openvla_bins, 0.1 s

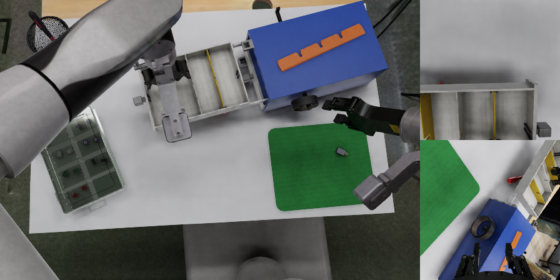R 237 -51 681, -55 -20 81, -65 -50 -57, 39. L -86 -121 763, 0 17 98, -96 26 -5, 2. Camera 816, 0 -17 -98

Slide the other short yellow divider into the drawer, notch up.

128 128 128 128 128 128 148 128 128 128 128 128 128 52
